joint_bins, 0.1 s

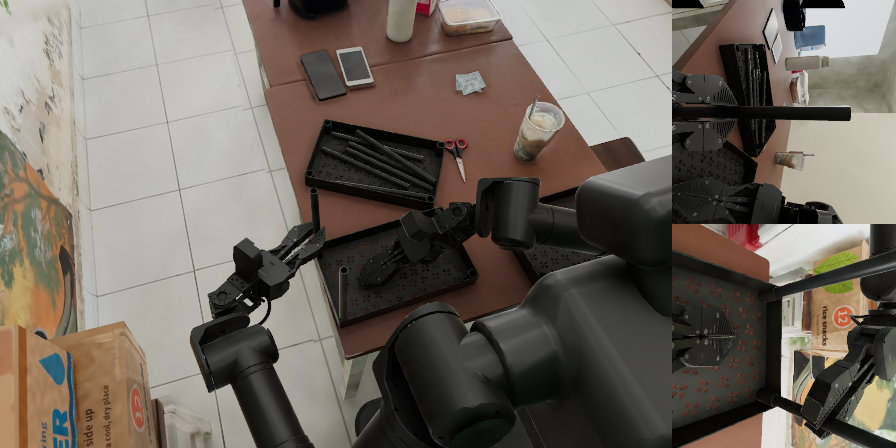R joints -30 -18 62 -107 -10 46 37, 314 202 21, -3 76 -65, 100 5 1, 0. L joints 17 33 20 -98 26 1 -68, 407 282 113, 55 -81 -21, -82 -57 0, 15. Camera -78 385 987, 48 -14 -86, -29 -96 0

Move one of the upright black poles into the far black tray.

128 128 128 128 128 128 128 0 129 129 130 124 130 131 129 0
